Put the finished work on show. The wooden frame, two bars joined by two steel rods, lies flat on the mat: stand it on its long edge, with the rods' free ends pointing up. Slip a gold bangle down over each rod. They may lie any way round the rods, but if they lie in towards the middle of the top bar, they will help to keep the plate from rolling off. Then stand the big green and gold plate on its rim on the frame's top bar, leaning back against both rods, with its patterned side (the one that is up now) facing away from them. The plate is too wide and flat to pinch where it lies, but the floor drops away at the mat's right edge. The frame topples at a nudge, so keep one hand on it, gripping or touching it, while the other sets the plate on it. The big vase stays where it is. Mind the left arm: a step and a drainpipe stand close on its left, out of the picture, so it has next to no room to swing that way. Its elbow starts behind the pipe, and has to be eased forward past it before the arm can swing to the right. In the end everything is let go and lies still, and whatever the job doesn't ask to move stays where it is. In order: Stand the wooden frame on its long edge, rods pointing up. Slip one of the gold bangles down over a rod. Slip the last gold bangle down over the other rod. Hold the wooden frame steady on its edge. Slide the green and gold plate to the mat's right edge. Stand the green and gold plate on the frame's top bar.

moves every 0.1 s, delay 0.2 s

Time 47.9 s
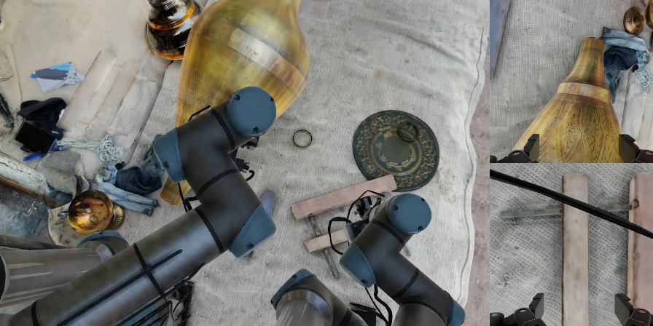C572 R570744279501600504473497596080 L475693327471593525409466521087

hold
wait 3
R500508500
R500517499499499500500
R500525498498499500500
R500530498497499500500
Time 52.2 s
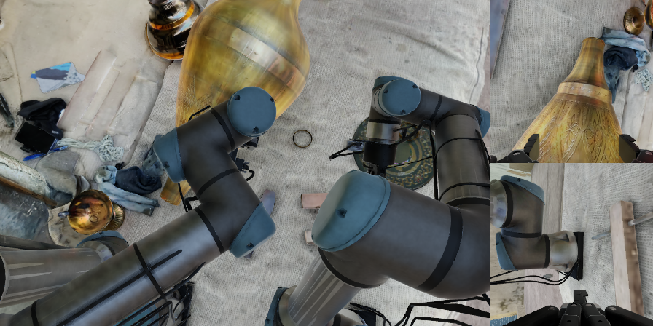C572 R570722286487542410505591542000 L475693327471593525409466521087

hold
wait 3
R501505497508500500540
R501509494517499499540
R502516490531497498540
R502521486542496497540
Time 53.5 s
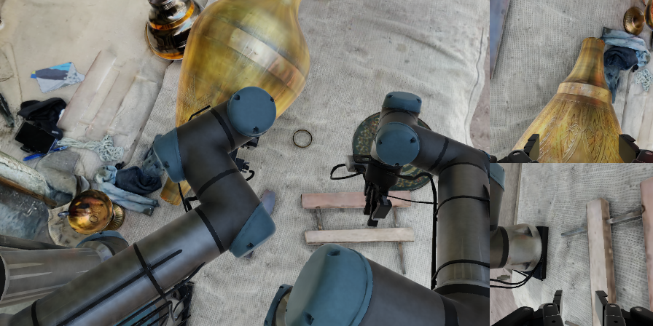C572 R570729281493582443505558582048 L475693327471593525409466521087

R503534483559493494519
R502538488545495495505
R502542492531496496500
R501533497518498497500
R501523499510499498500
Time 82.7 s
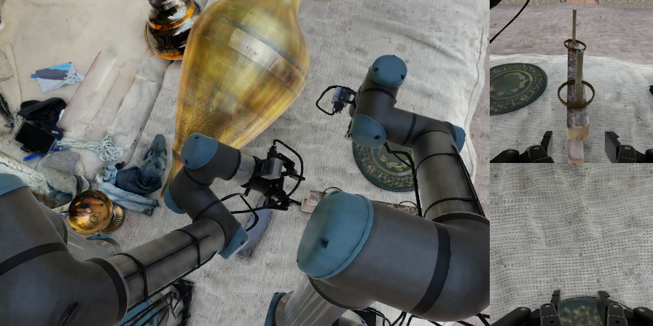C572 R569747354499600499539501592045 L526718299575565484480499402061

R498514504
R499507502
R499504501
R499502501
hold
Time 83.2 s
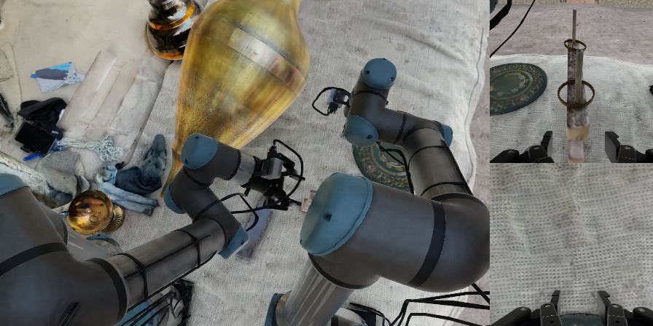C572 R569753356500600499540501592045 L526718299575565484480499402061

hold
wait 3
R501504500 L510508497
R502509501 L520517495
R502512501 L526522494
R502514501 L530525493
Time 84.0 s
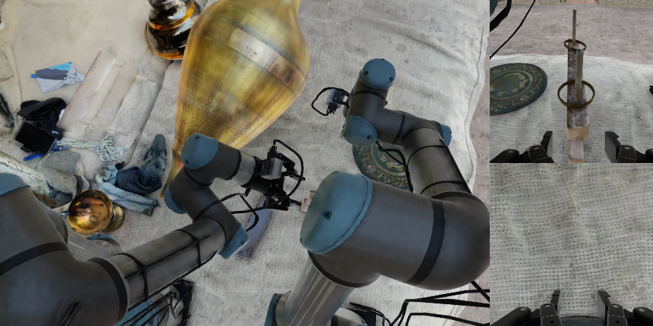C572 R569754356500600499540501592045 L527719299575565484480499402061

R502513500 L529524494
R501512500 L527522495
R501510499 L520516496
R501509499 L513511498
R500507499 L508506499500499500460
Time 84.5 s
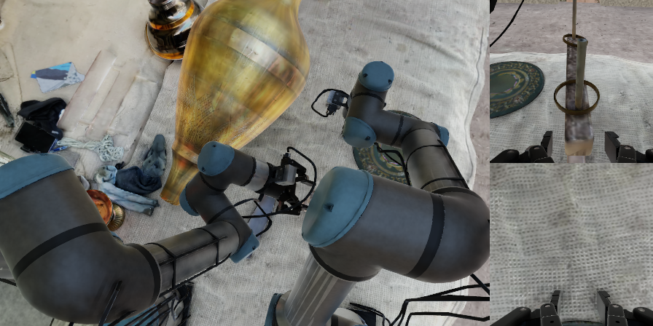C572 R569757356500600499540501592045 L535726297574565484480499402061

R500505499 L505503499500499500460
R500504499 L503502500500499500460
R500503499
R500502499 L501501500500500500460
R500502499 L500500500500500500460
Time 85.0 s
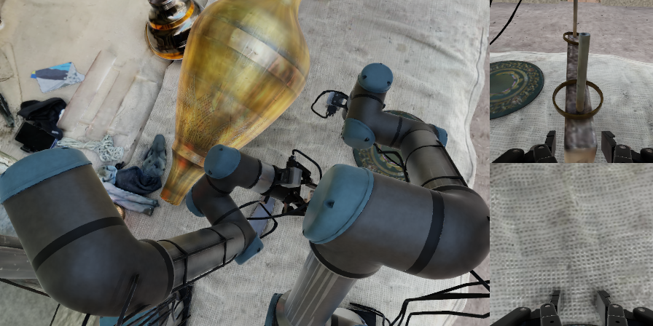C572 R569759356500600499540501592045 L537728296575565485480499402040

R500502499 L500500500500500500466
R500502499 L500500500500500500466
R500502499 L500500500500500500466
R500502499
R500502499
R500502499
R500502499
R500502499
R500502499
R500499499
R500496499
R500496499
R500496499
R508498499500502500500
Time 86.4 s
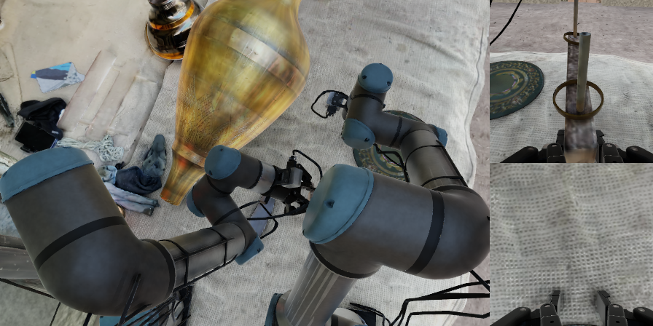C572 R569759356500600499540501592045 L538728296575565485481499402034

R516499499501503500500
R523500497501504500500
R528500496501505500500
R529500495500506500500
R530500495500506500500
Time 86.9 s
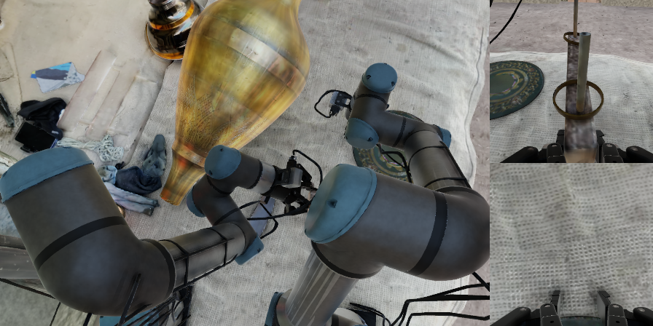C572 R573758356500600499542501591045 L538728296575565485481499402034

R531500495500506500500
R531500494500506500500
R532500494500506500500
R531500493500506500500
R531501493500506500500
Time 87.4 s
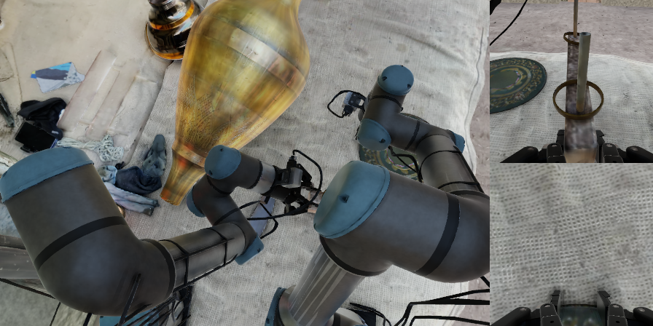C572 R582758354500600499547501588045 L538728296575565485481499402034

R531501492500506500500
R531501492500506500500
R531501491500506500500
R531501491500506500500
R531501491500506500500
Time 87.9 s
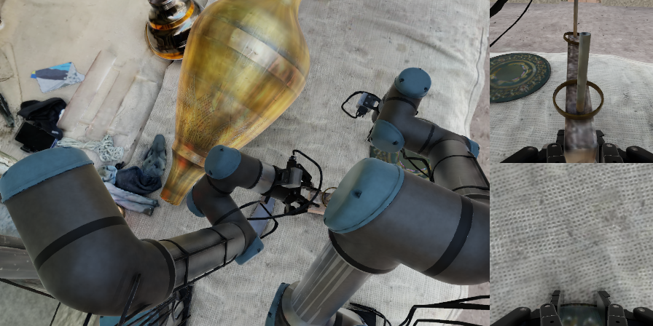C572 R591758352500600499553501585045 L538728296575565485481499402034

R531501490500506500500
R531501490500507500500
R531501489500507500500
R530501489500507500500
R530501489500506500500
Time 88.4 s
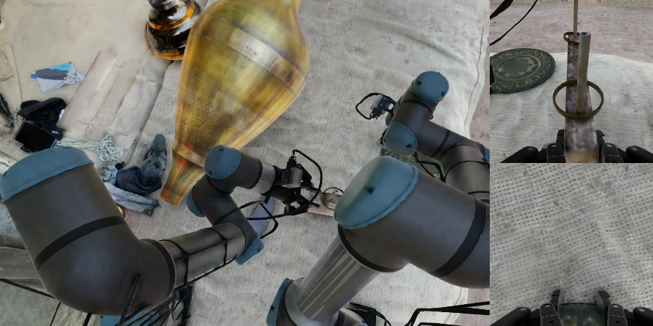C572 R600758349500600500558500581045 L538728296575565485481499402034

R530501488500506500500
R530501488500506500500
R530501487500506500500
R529501487500506500500
R528501487500506500500
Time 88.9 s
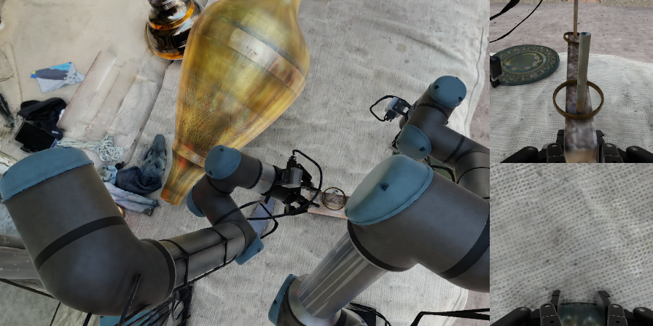C572 R609758345500600500564500577045 L538728296575565485480499402034

R521501490500505500500
R514501493500503500500
R508501496
R504501497
R502501498
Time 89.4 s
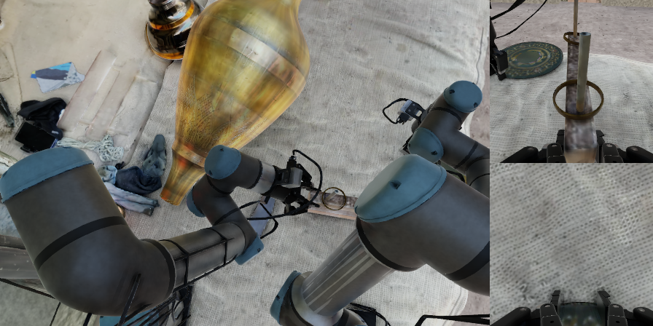C572 R616758342500600500567500574045 L538728296575565485480499402034

hold
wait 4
R499486501
R498471502
R513458494510493501500
R528448486519486500500
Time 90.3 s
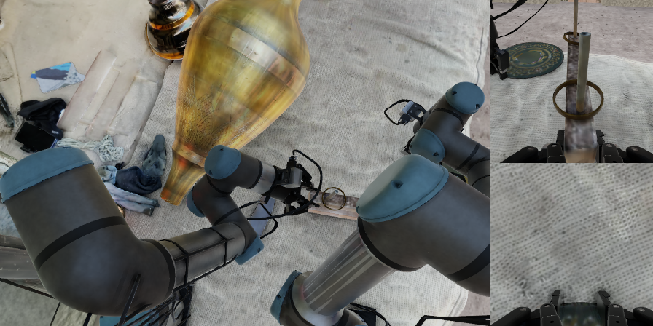C572 R616757341499600499567501574045 L538728296575565485480499402034

R547453474530478501500
R562461464538472500500
R571469457544468500517
R577474453547467499517
R580476451549466499517
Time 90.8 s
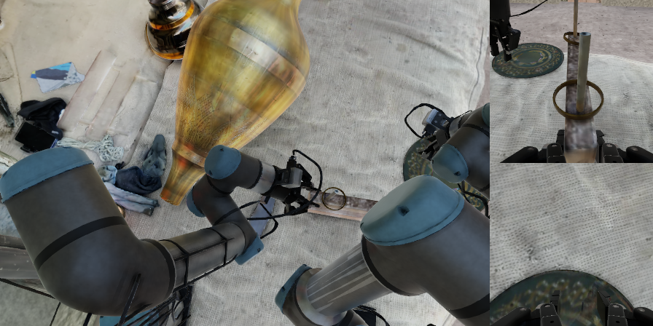C572 R628745335495597525553482583045 L538728296575565485480499402034

R581477450549466499517
R582476449550466498506
R582478448550466499500
R582478449550467499500
R566482459540474499500
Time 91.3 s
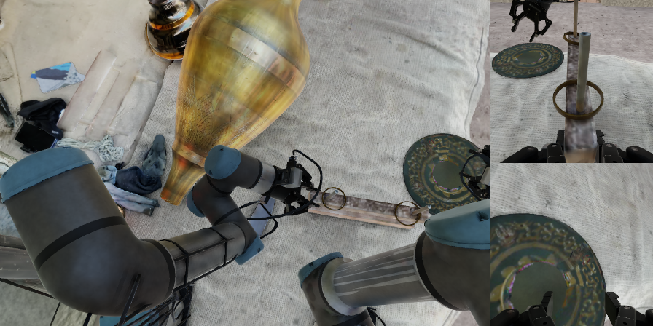C572 R650739320478575563522441578062 L538728296575565485480499402034

R567483458541474500500
R553486467533480500500
R550498467536478500500
R547509467539475500500
R537530471541473501500
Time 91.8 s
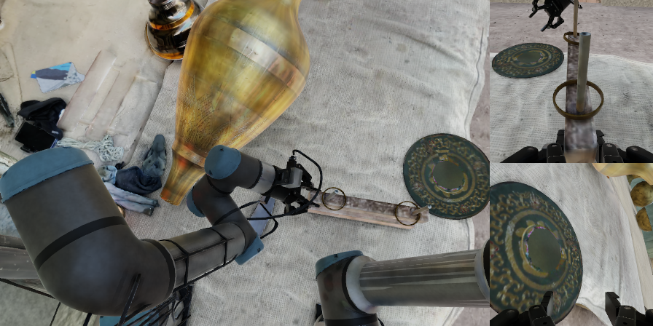C572 R668735308459547578504415553062 L538728296575565485480499402034

R527548475542471501500
R517553480538474501500
R510553485533478501500
R505540490524485501500
R502526494515491501500
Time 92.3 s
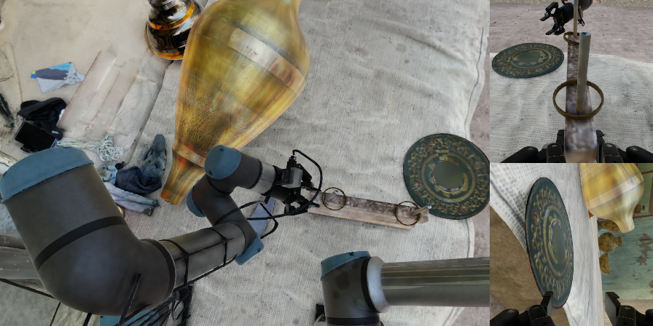C572 R677746301437517576494402517062 L538728296575565485480499402034

R500514498508495500500
R500507499504497500500
R499503500
R500502501
hold
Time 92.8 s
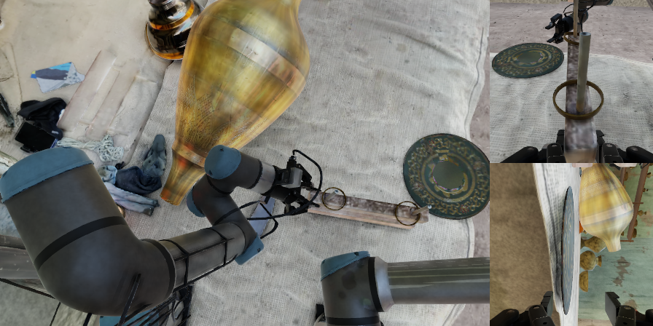C572 R678752299431507572494400504062 L538728296575565485480499402034

hold
hold
hold
hold
hold
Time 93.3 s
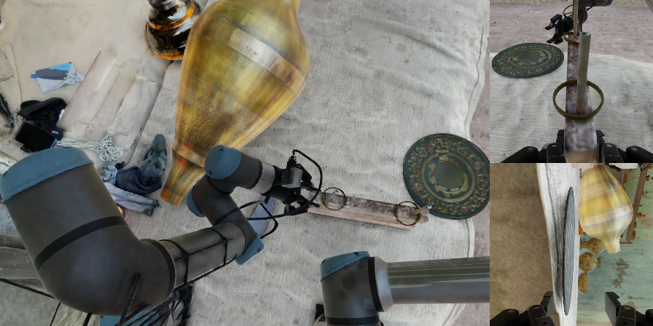C572 R678752299431507572494400503062 L538728296575565485480499402034

R492502509
R483504519
R477504525
R474503529
R474503528
R475502526
R482501519
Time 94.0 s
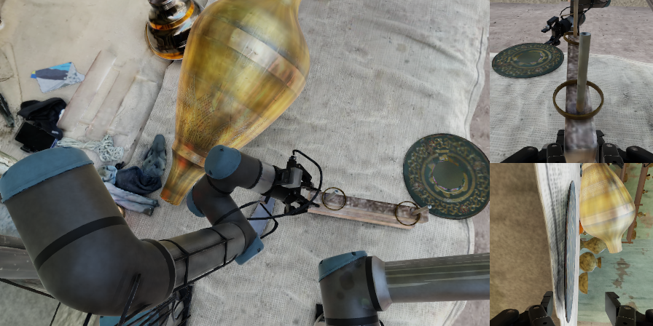C572 R672754305431507572494400504062 L538728296575565485480499402034

R488500513
R493499507500500500460
R496499504500500500460
R498498502500500500460
hold
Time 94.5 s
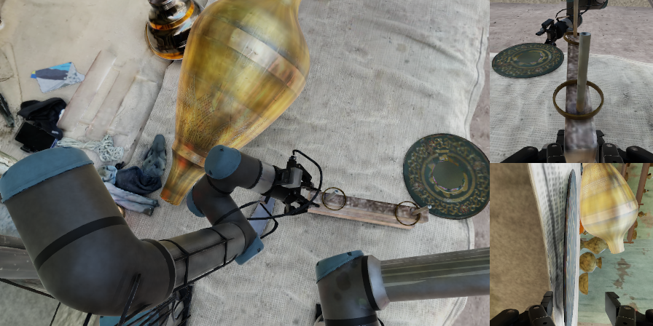C572 R668754310431507572494400504062 L538728296575565485480499402034

R500499500500500500460
R501499500500500500464
R501500499500500500478
R501500499500500500478
R501500499500500500486
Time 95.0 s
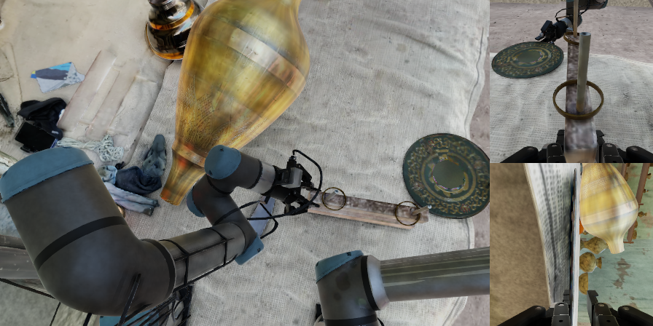C572 R667754311431507572494400504013 L538728296575565485480499402034

hold
hold
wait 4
R497487501498501495497
R494473502496502489497
R489452503493504481497
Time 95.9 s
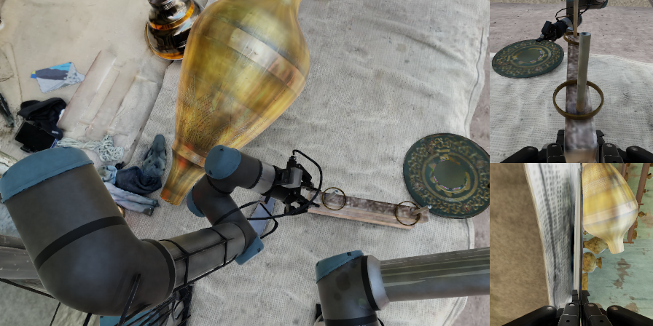C572 R667754310431507572494400504004 L538728296575565485480499402034

R485434504490506474497
R477424504487509469497
R470418505485511466497
R462417504484515466497
R456418504483518467497
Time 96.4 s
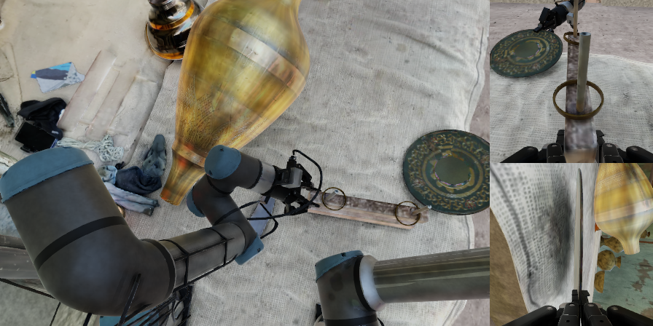C572 R663737311439530573471405515004 L538728296575565485480499402034

R450421503482521469497
R446423502482524471497
R442425502482526473497
R439427502482527475497
R436430500482529478497
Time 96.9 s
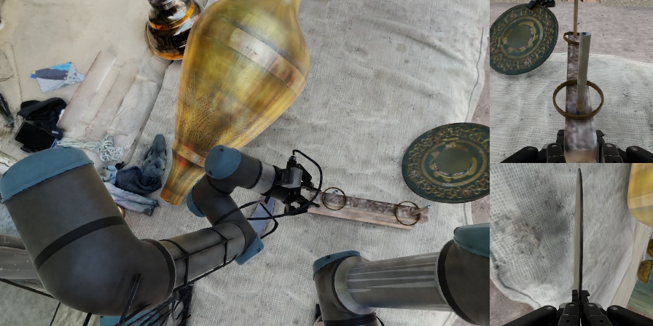C572 R650713312469561573448424540004 L538728296575565485480499402034

R434432499482530480497
R432434497482531482497
R431435496482532484497
R430436494482533486497
R429437492482534488497
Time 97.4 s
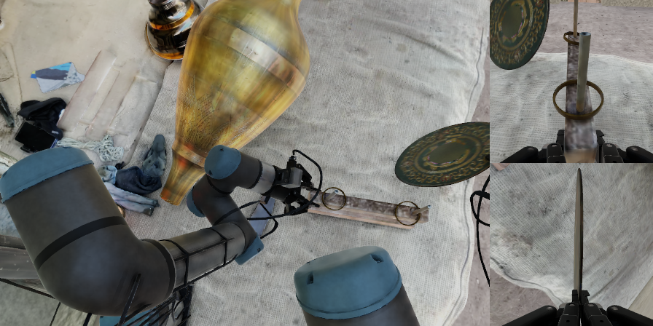C572 R630693313504578562451447570003 L538728296575565485480499402034

R428437489482535489497
R427436487482535490497
R426437483482536492497
R426438480482536493497
R426441474483536495497
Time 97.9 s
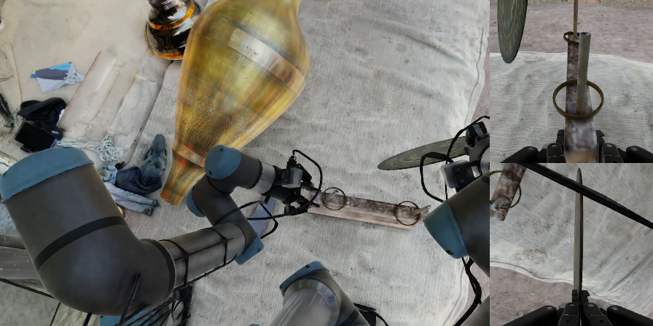C572 R608675310531587538476469592003 L538728296575565485480499402034

R425443469483536496497
R426454461485531497497
R427463455486527498497
R437476457490518499497
R447487460493512499497
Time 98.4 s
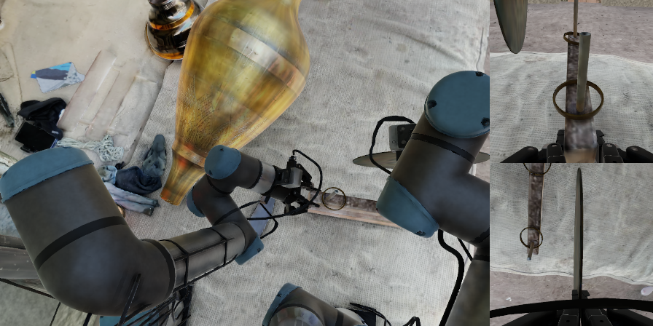C572 R586659302542591508510487599003 L538728296575565485480499402034

R464494471496506499497
R478497481498503500497
R488498489
R494499495
R497499498
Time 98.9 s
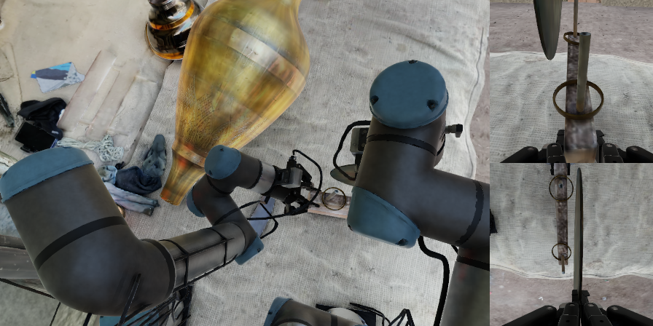C572 R573656293542591498520493598003 L538728296575565485480499402034

R498499499
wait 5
R501503496
R501505492499499500497
R502507488
R502509486
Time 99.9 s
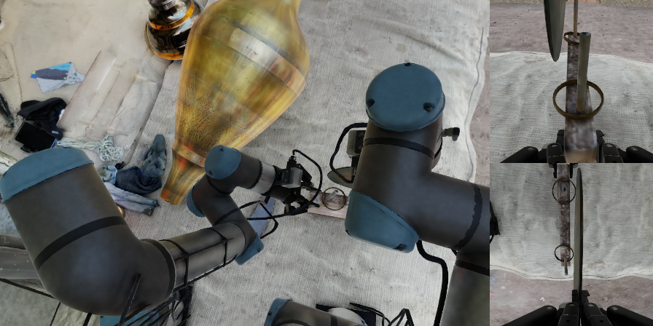C572 R572656292542591498520493598003 L538728296575565485481499402034

R502510489
R501511492
R501511495
R501511498
R501509499
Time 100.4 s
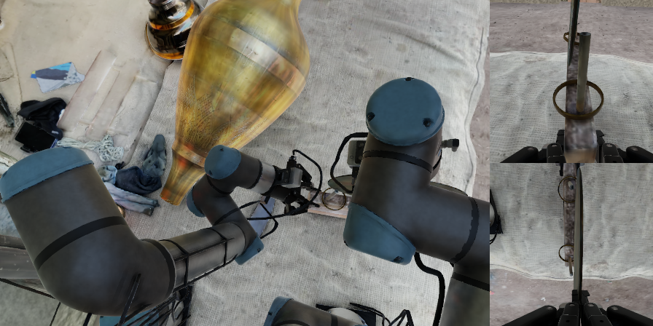C572 R572659289542591498519493598003 L538728296575565485481499402034

R501506499
R500504500
R500502500
hold
hold
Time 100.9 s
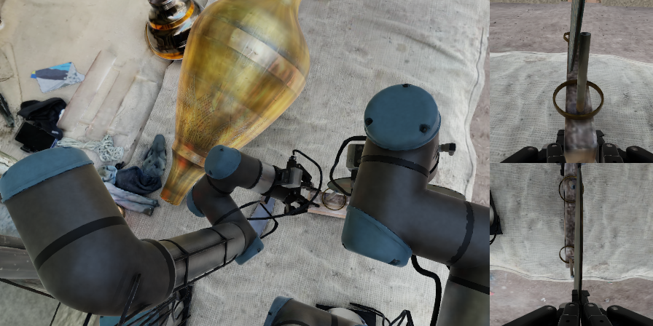C572 R573660288542591498519493598003 L538728296575565485481499402034

R500501500499500500532
R500500500499499500532
R500500500499499500532
R501500499500500500532
R501499500500500500522
R501499500500500500508
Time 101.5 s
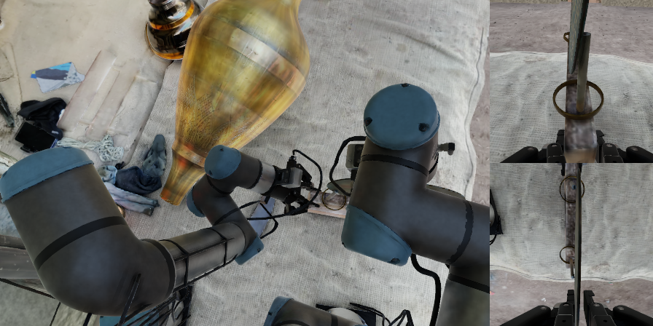C572 R573661288542591497519494598027 L538728296575565485481499402034

R496488500
R492477500
R487466500 L499500500500500500528
R484459501 L499500500500500500528
R481449501 L499500500500500500528
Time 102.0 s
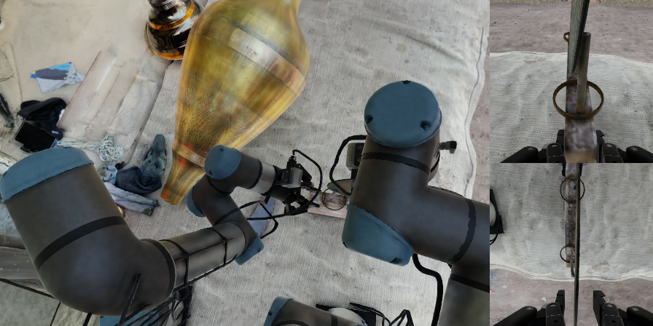C572 R572657288542591497519494598035 L538728296575565485481499402034

R479442501 L499500500500500500528
R479443501 L491492501500500500528
R481446500 L482485503500500500514
R486461500 L472475505
R491475500 L464469506
